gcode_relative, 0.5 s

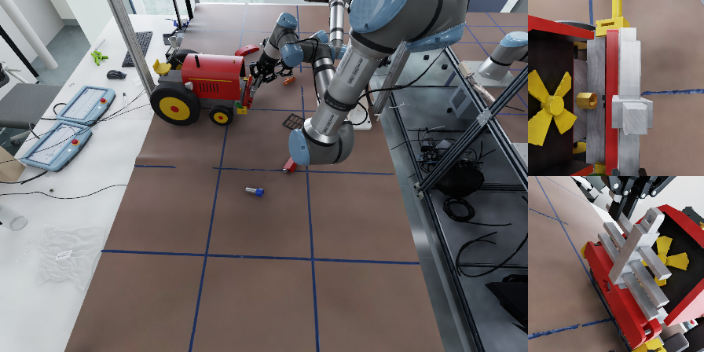R 377 -114 155, 82 46 -34, 56 -49 67, 30. L 446 65 220, 40 -4 -92, -91 7 -40, 18. Camera 375 1114 1009, 2 -56 -83, -100 -3 0

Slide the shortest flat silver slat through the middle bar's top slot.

T1 G91 G1 X0.0 Y0.0 Z0.0 A0.0 B0.0 C0.0 S29.6
T2 G91 G1 X-0.8 Y-7.4 Z-0.1 A0.0 B0.0 C0.0 S0.1
